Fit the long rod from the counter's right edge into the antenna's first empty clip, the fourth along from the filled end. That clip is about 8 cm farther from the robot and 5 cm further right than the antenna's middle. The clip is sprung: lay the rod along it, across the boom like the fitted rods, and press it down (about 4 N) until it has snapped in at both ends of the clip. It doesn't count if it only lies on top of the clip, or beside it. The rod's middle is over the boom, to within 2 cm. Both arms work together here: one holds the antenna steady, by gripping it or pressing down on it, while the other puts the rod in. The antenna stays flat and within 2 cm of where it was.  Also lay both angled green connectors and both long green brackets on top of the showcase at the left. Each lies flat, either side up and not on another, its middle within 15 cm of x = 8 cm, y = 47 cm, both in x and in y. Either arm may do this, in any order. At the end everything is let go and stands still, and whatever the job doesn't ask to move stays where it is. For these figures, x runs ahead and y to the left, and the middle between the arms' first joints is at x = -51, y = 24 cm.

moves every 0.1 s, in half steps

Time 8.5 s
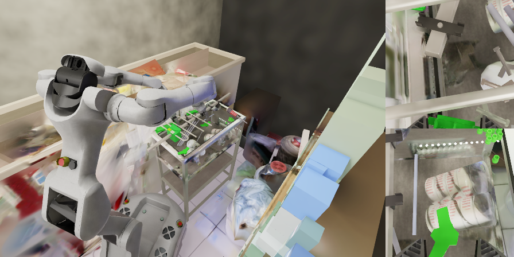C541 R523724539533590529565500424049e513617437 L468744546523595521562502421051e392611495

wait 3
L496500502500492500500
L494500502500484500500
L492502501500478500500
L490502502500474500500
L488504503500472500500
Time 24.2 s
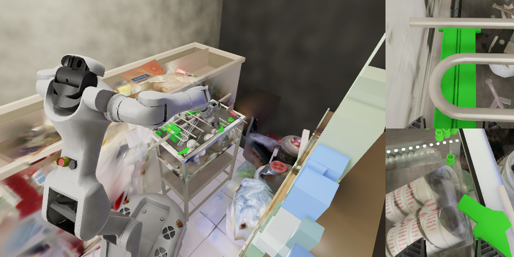C541 R544745535541588525553499415048e506631438 L441745524536584541576500435056e353611505

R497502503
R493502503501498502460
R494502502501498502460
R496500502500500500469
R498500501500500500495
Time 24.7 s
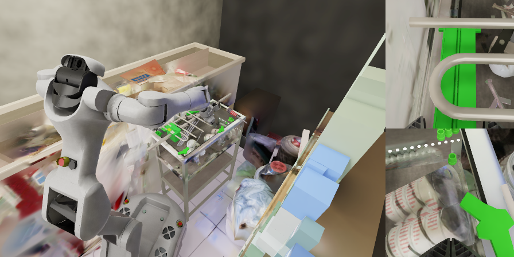C541 R543745536541588525554499416000e506631438 L441745524536584541576500435056e353611505

hold
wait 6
R497488497500500500538 L492490490
R491474495500500500538 L485482480
R492456497500500500528 L468476459495498504490
R493448494502502499506 L455474443490494508490
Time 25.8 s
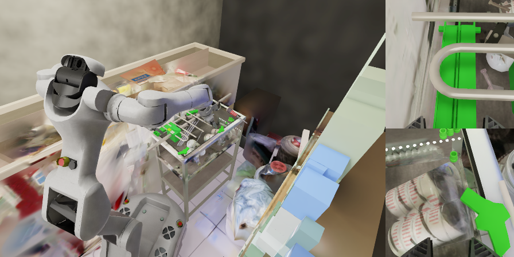C541 R540741534540588525554499416036e510627437 L437741519534585540576500435056e350609505

R493446494 L437472420486490512490
R493446494 L426470405484486513490
R490446496 L426468403482486514490
R487448495 L430468408482486514490
R481448497504498498500 L448456433489490509490e542414507
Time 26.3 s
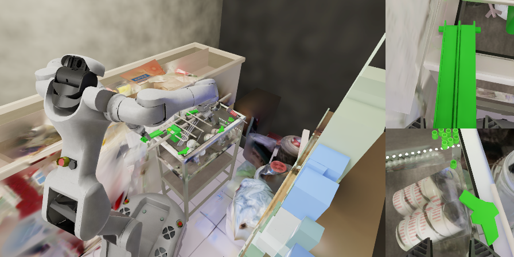C541 R536729532540588525554499416036e516619434 L418734495518594529583501444056e346600505

R478448498e520452492 L474436463495494504490
R475450502506496498500e517452495 L490412480
R468446511509494496500 L488398486e502388484
R463454511509492496500 L504382505506500498490e496378476
R464460508509492496500 L522372517510502494490
